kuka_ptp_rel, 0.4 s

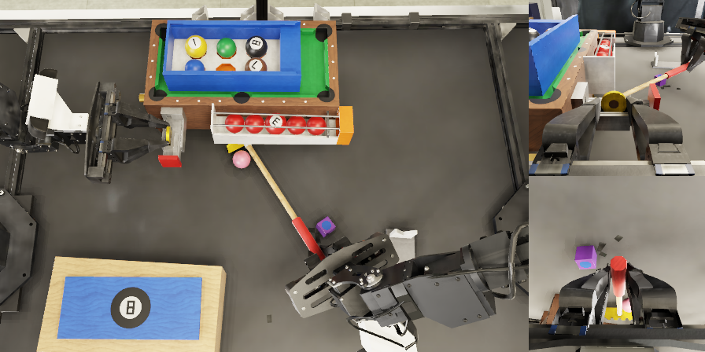R joints 17 13 25 -31 52 -84, -23 -80 59, 36 21 -91, -48 87 1, 13. L joints 55 16 64 58 -85 -8, 154 154 116, -2 -100 0, -100 2 0, 25. Camera -144 -2 782, 33 0 -95, -1 -100 -1

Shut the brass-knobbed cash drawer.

R: PTP_REL {A1 2.49, A2 -0.89, A3 -0.10, A4 1.90, A5 1.67, A6 0.52}
R: GRIP(0.0)
L: GRIP(0.0)
